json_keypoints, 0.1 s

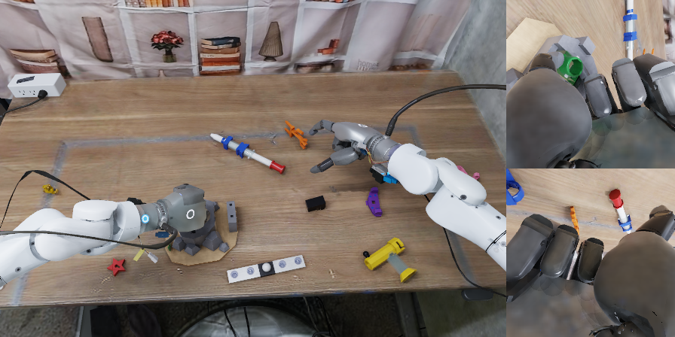R 575 -207 133, 8 50 -87, -99 16 0, 95, tips -60 -111 232, -64 -227 231, -14 -138 140, 5 -143 133, 21 -150 124. L 478 117 65, 66 20 -72, 34 -94 5, 23, tips -64 152 219, -64 184 220, -32 150 130, -10 154 129, 2 168 110. Camera 34 -9 875, 57 -4 -82, -7 -100 0
{"right": {"points": [564.9, -266.0, 237.3, 631.2, -216.0, 133.3, 517.8, -197.2, 133.6], "thumb": [-60.3, -111.4, 232.2], "index": [-63.6, -227.1, 230.8], "middle": [-14.1, -137.9, 139.7], "ring": [5.0, -143.1, 133.0], "little": [20.5, -149.8, 123.6]}, "left": {"points": [398.4, 92.8, 151.6, 485.4, 97.3, 66.4, 470.9, 137.5, 64.4], "thumb": [-63.7, 152.0, 219.3], "index": [-64.0, 184.5, 219.8], "middle": [-32.2, 149.7, 130.0], "ring": [-9.6, 153.8, 128.5], "little": [2.5, 167.8, 110.4]}}

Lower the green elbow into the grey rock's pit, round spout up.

{"right": {"points": [564.7, -266.1, 237.2, 631.0, -216.0, 133.3, 517.6, -197.2, 133.6]}, "left": {"points": [396.9, 85.8, 149.5, 482.6, 93.9, 64.1, 471.2, 126.5, 62.7], "thumb": [-63.7, 151.9, 219.3], "index": [-63.9, 184.3, 219.8]}}
